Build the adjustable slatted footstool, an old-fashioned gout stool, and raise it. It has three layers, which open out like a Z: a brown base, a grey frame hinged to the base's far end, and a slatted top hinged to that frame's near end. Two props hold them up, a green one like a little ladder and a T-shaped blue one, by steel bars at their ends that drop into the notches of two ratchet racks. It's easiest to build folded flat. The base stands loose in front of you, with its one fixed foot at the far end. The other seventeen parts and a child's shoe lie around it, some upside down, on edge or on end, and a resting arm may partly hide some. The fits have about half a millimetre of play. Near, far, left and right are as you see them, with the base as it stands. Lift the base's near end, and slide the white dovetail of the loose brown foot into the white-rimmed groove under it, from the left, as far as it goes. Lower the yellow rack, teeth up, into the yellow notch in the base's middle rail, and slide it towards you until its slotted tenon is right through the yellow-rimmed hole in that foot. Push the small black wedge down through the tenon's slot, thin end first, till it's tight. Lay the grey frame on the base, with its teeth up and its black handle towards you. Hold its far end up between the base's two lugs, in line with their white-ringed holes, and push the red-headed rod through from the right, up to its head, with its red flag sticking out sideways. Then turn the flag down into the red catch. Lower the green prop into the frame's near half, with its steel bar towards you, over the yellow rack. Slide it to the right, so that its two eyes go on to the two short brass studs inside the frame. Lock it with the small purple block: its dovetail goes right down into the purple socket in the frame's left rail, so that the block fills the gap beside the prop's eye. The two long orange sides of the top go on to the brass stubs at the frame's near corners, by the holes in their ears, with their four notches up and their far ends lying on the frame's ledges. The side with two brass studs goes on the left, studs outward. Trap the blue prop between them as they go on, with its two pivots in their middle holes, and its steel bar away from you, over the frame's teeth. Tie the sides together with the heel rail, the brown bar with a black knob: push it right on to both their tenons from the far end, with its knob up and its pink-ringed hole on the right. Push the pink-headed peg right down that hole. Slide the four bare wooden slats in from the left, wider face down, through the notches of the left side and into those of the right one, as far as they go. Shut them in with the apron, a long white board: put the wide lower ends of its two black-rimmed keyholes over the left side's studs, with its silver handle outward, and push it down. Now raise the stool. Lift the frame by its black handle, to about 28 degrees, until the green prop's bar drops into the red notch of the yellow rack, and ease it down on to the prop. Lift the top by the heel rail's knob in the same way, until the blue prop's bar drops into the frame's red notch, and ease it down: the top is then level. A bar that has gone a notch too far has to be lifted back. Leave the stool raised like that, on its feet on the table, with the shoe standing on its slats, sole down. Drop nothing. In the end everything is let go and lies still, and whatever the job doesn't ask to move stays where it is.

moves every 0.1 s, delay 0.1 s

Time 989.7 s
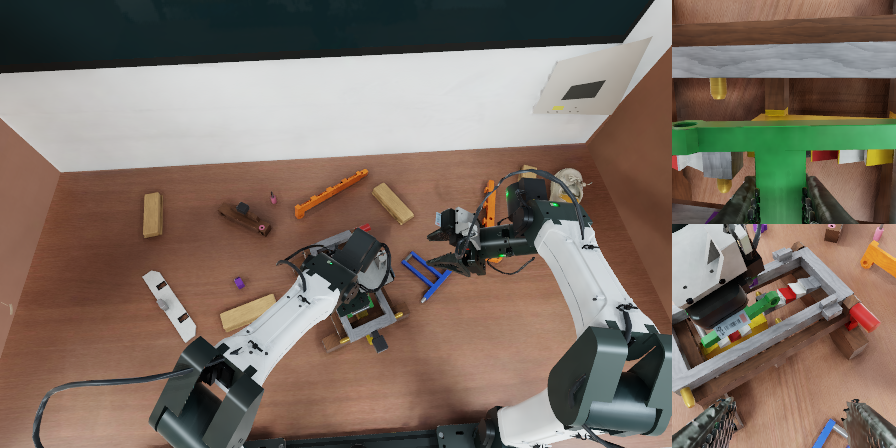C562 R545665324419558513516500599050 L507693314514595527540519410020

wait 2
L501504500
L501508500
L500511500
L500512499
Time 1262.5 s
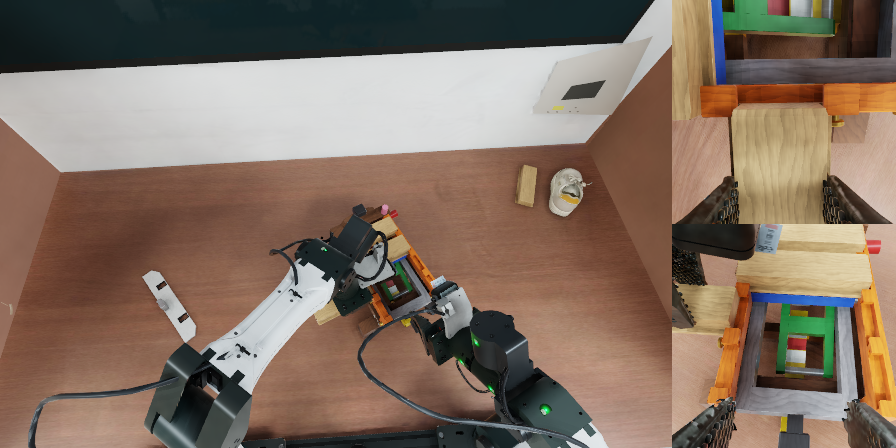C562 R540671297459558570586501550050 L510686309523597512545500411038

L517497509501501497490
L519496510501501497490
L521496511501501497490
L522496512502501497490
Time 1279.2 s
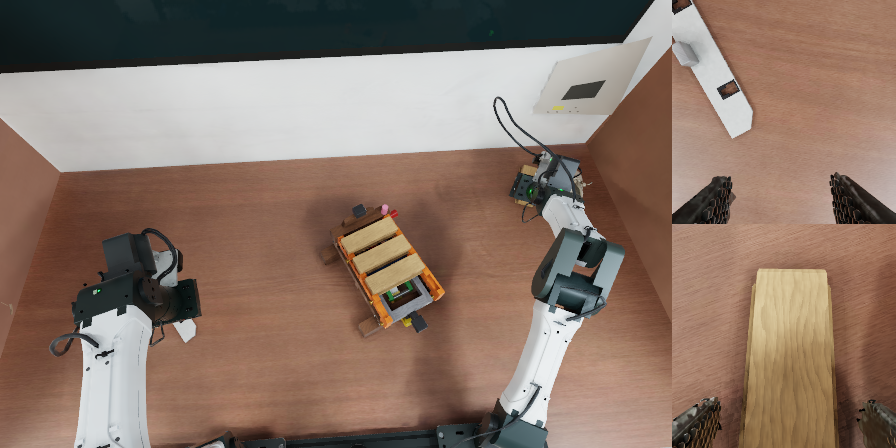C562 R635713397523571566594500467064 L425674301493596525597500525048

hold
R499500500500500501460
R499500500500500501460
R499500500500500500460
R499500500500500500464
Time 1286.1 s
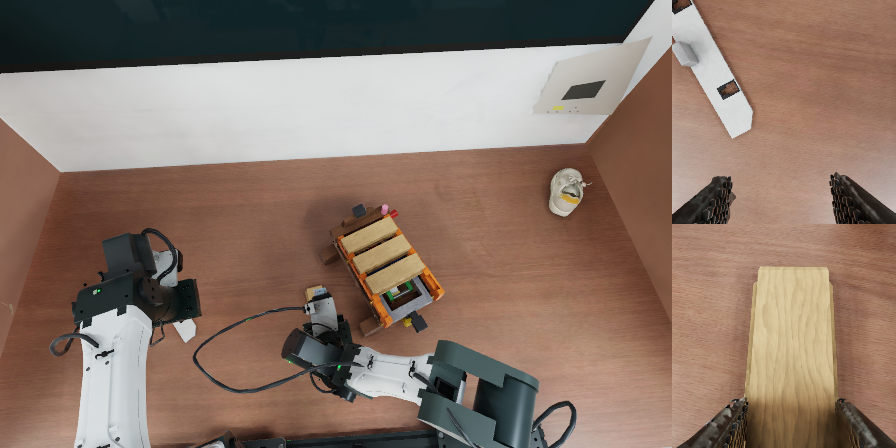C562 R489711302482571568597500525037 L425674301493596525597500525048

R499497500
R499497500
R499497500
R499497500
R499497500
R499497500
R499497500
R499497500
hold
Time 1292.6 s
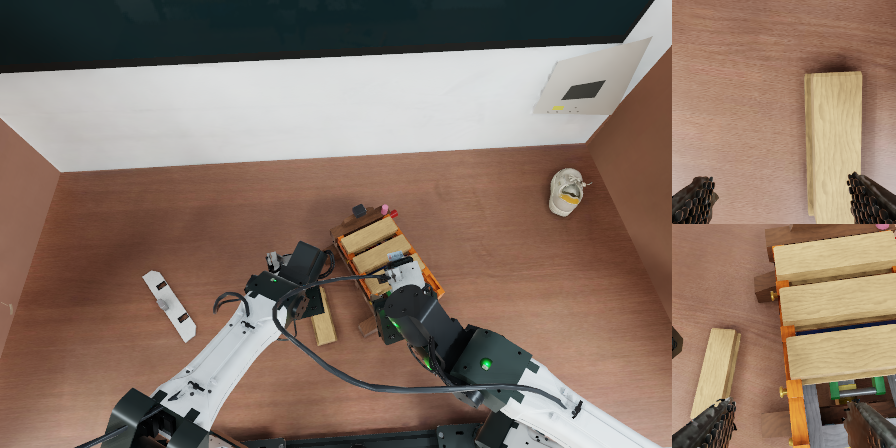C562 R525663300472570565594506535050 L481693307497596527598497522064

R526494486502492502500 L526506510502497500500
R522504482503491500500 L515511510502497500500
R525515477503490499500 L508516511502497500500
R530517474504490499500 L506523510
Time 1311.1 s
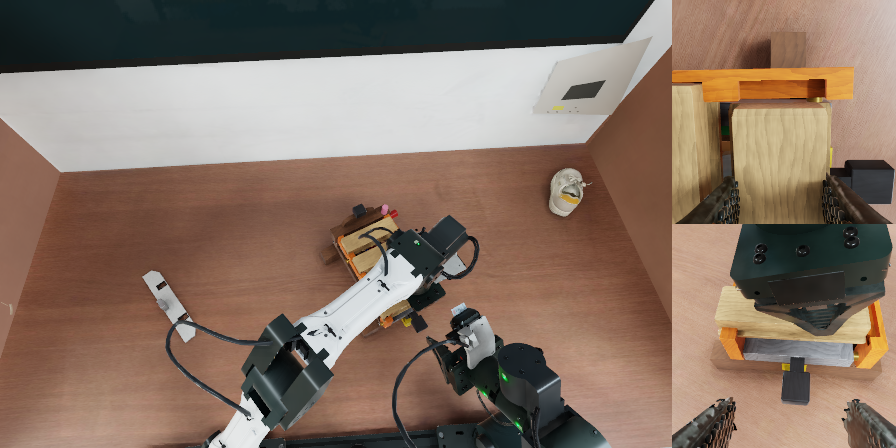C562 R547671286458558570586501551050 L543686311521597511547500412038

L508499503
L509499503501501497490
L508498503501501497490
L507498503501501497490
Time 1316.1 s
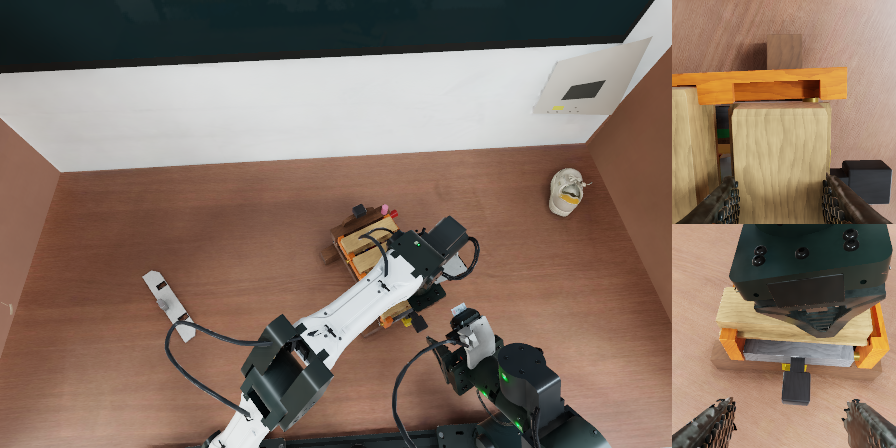C562 R547671286458558570586501551050 L543685310522597511546500411038

hold
L501500501
L503500502
L504500502500500499490
L506499503
L506499503
L506499503
L506499503
L506499503
L506500503
L506500503
L506500503
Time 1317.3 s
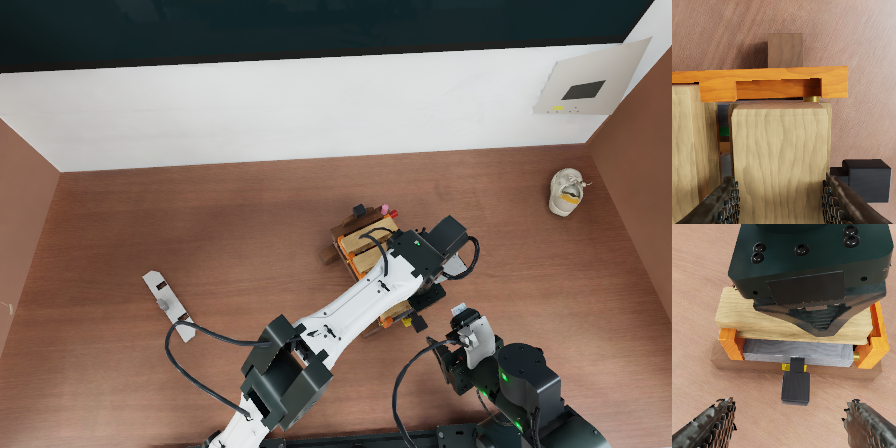C562 R547671286458558570586501551050 L543685310522597511546500411038

L505502502
L504503502
L504503502
L503502501
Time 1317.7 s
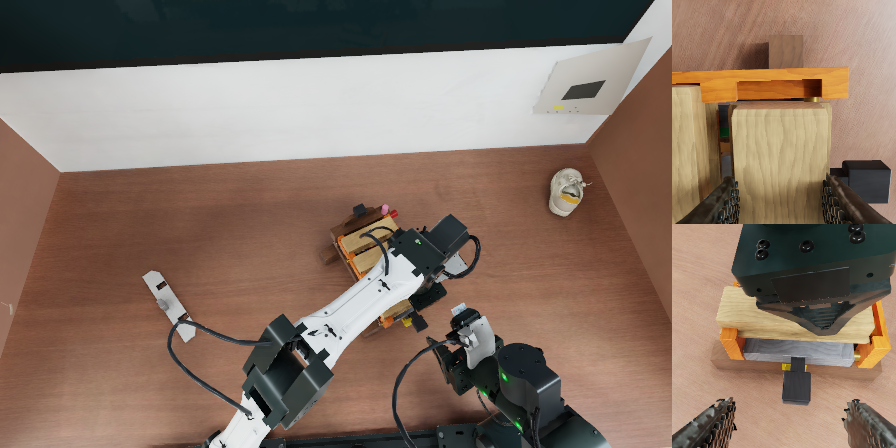C562 R547671286458558570586501551050 L543685311522597511547500412038

L503501501
L503501501
L503501501
L502502501
L501503501
L501503501
L501503501
L501503501
L501503501
L501503501
L501503500
L501503500
L501503500
L500504500
L500505500
L499506500499501500490
L499507500
L499507500
L499507500
L499507500
L499507500
L499507500
L499507500
L499507500
L499507500
L500506500
L500504500
L501504500
L501504501
L501504501
L501504501
L501504501
L501504501
L501504501
L501504501
L501504501
L501504501
L501504501
L501504501
L501504501
L501504500
L500505500
L500507500499500501490
L500508500
L500509500
L500510500498500502490
L499511500498500502490
L500511500
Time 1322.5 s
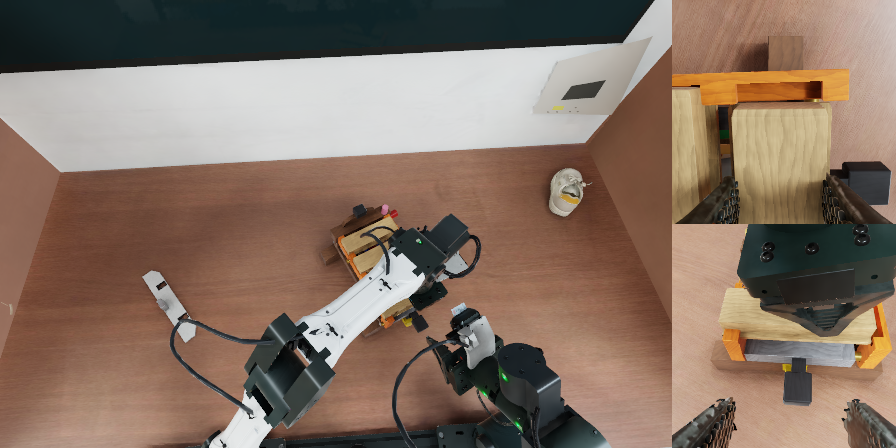C562 R547671286458558570586501551050 L544685311522597510547499412038

L499510499
L499510499
L498510499
L498510499
L498510499
L498510499
L498510499
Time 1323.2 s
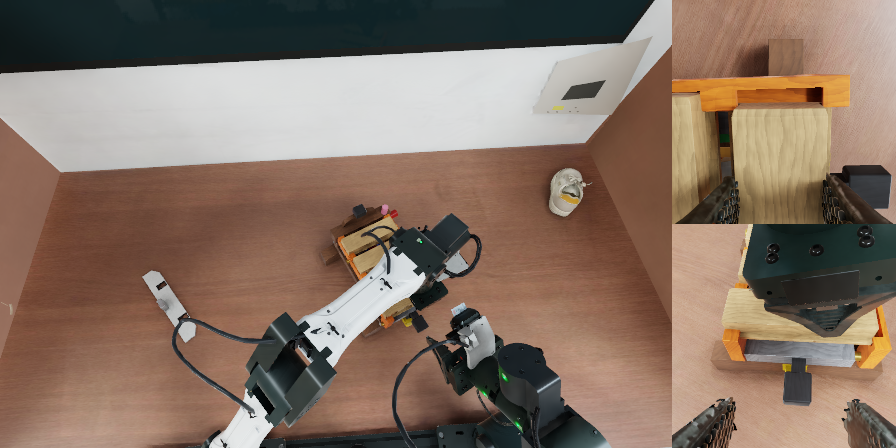C562 R547671286458558570586501551050 L544686311522597511547499412038

L497509498498500503490
L497509498498500503490
L496509498498500503490
L495509497498500503490
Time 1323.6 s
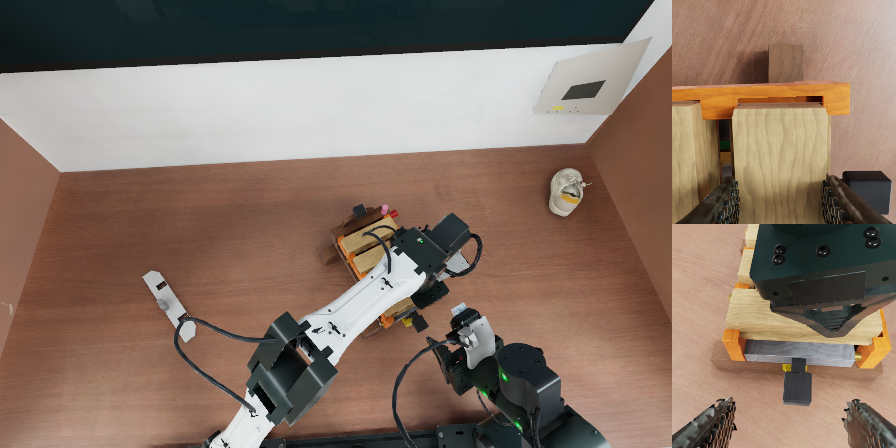C562 R547671286458558570586501551050 L545686312523597511547499412038

L495509497498500503490
L497503499499500502514
L499498501500500500510
L498498501500500500508
L495495503502499502500
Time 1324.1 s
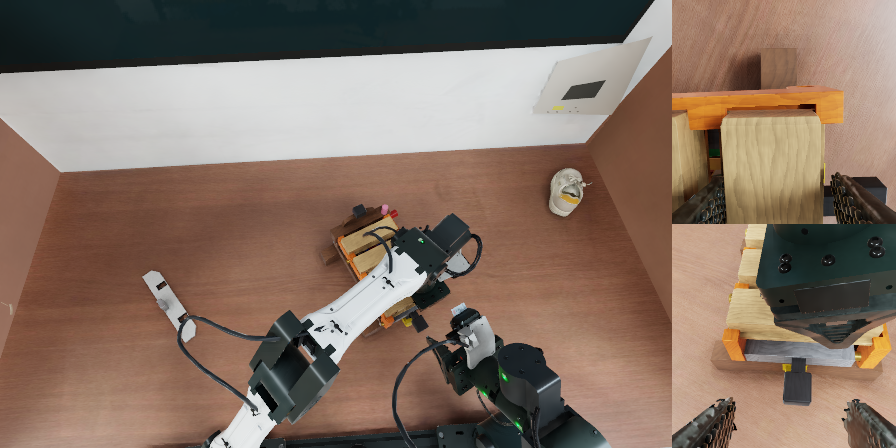C562 R547671286458558570586501551050 L546687311525597508546496411048

L493493504503499502500
L493493504503499502500
L493494503503499503500
L493493503503499503500
L493494503503499502500
L493494503503499502500
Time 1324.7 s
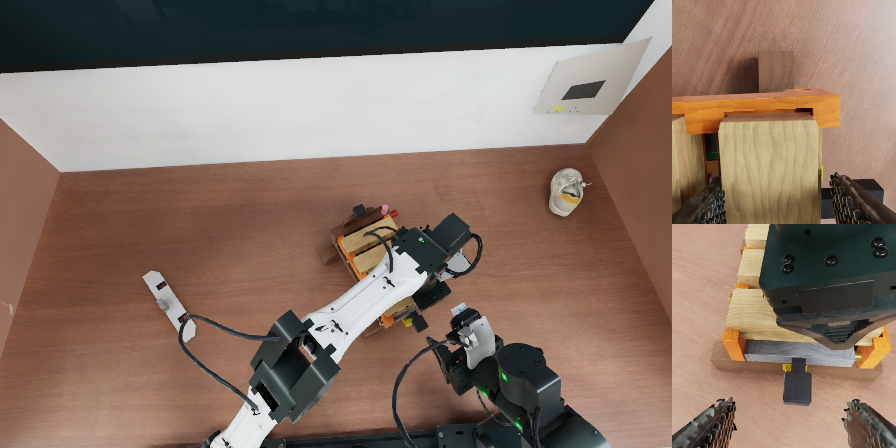C562 R547671286458558570586501551050 L546686311525597508546496411048

L494495503503499502500
L494495502502499502500
L496495501
L498495501
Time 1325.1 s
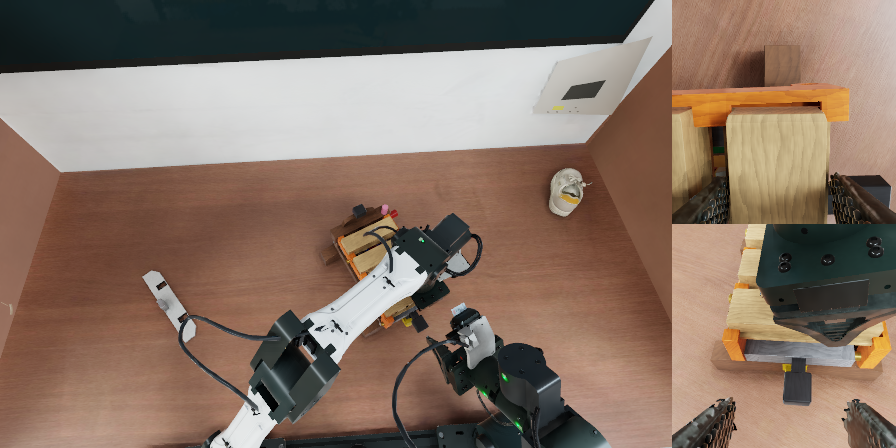C562 R547671286458558570586501551050 L545687311522597509547498412048

L500494501
L500494500
L500495500
L500495500
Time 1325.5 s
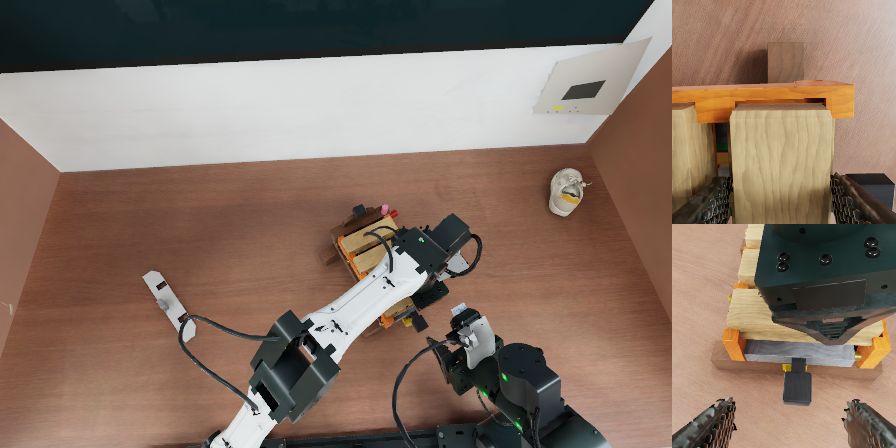C562 R547671286458558570586501551050 L545687312522597510547498412048

L500496500
hold
hold
hold
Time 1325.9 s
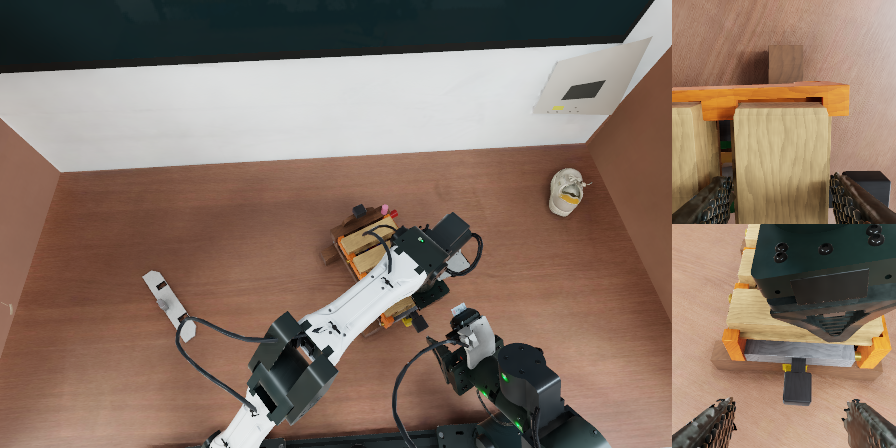C562 R547671286458558570586501551050 L545685312523597511547499412048

hold
R500500500500500500460 L498488499502500498500
R500500500500500500460 L496474499503500497500
R500500500500500500471 L483469498501493496500
R500500500500500500489 L472470498499486495500
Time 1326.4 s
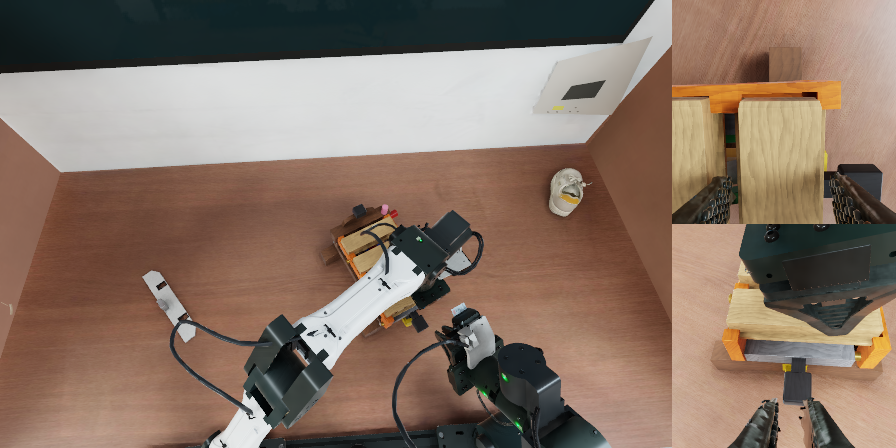C562 R547671286458558570586501551000 L544679311525596513547499412048

R509489516499494499500 L452484499493472496500
R519479532498488498500 L436498502488461496500
R520484544499477497500 L429508503484455495500
R509492546503464499500 L429511501483453494500
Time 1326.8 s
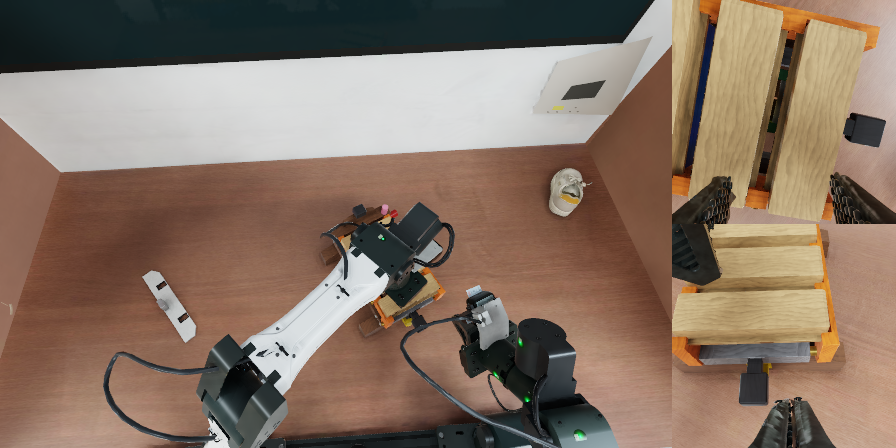C562 R557670296464565567589503545000 L524673311524596515573492433048

R505510543505462500500 L431511499483452492500
R506519542508465500500 L433511498483452491500
R507530537508471499500 L433512497483452490500
R508535534509476499500 L434514497484452490500
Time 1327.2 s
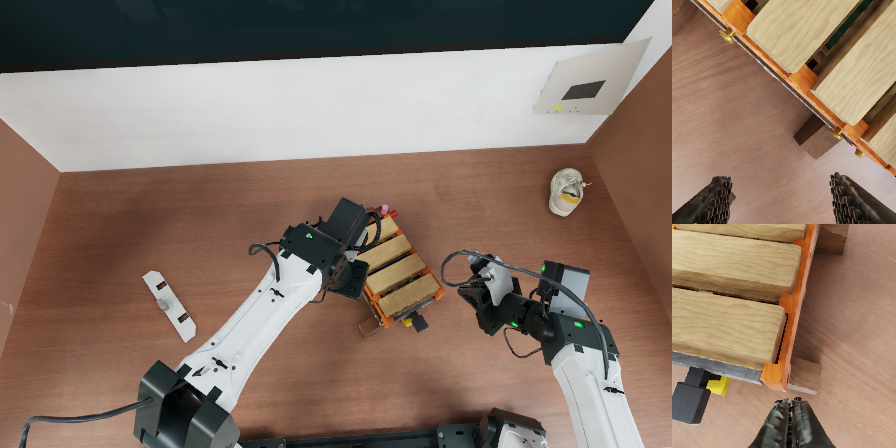C562 R563681311446568550572506569000 L499674311523596514596480480048

R500529521508482499500 L435515497484453489500
R494522510506487500500 L435515497484453489500
R486512501505492501500 L435516497485454488500
R480514493502495503500 L436517496485454487500
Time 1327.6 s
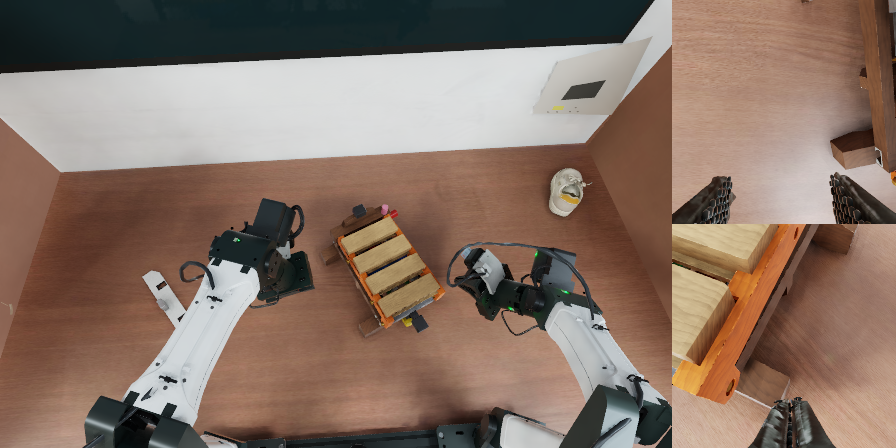C562 R565690318443566549563498577000 L474676311525596515590471533048

R481512489498496504500 L437517496485455487500
R486507491497498504500 L437517497486455486500
R491501495498498503500 L437518496486455485500
R492501495498498503500 L438521495486455484500
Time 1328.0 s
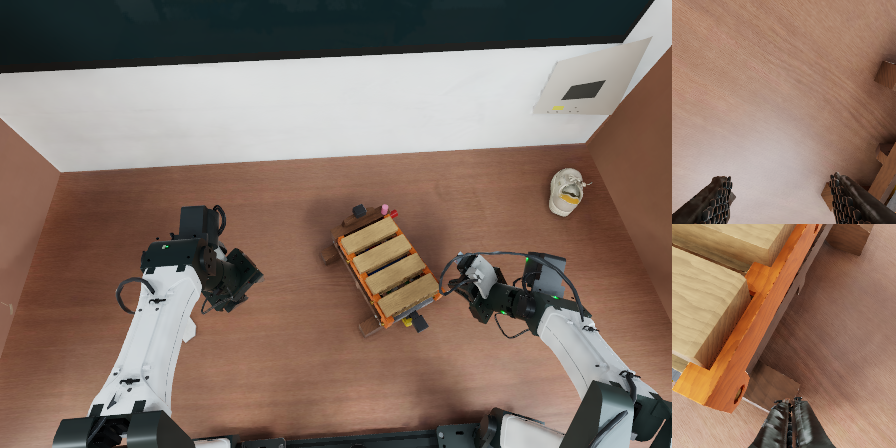C562 R562693316441566547562498579000 L450678311527594520557468575048

R493501495499498503500 L439524495485456483500
R493501495499498503500 L439528495484456481500
R493501495499499503500 L438527497486456481500
R495500497 L437522502489456481500
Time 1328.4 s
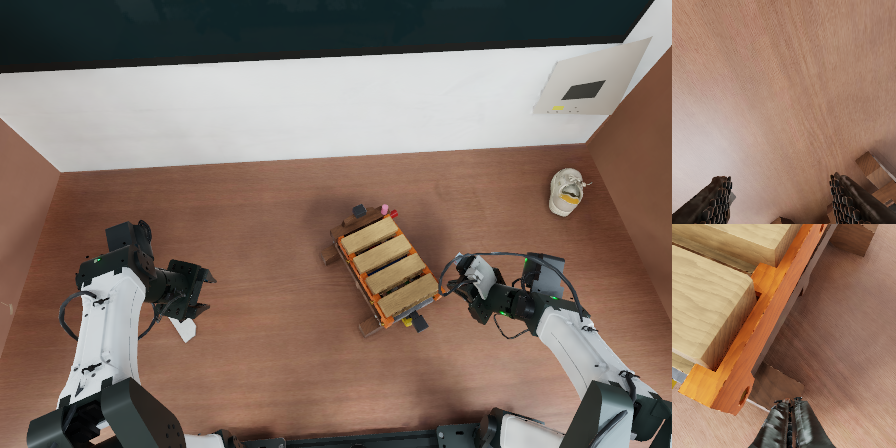C562 R561693315440565546561500579000 L426684308530593522509474596048

R497499499 L436521504491456481500
R499498500 L436523504491455480500
L437527503491455479500
L437529504492455479500
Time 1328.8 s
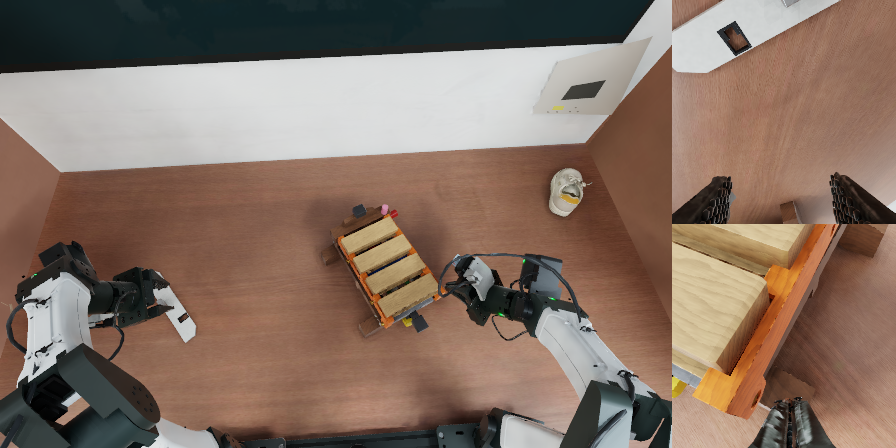C562 R560693315439565546561502579000 L403689308531590531459483590048

L461539507494468483500
L484547510496480487500
L501538507497490490500
L509528501497495491500
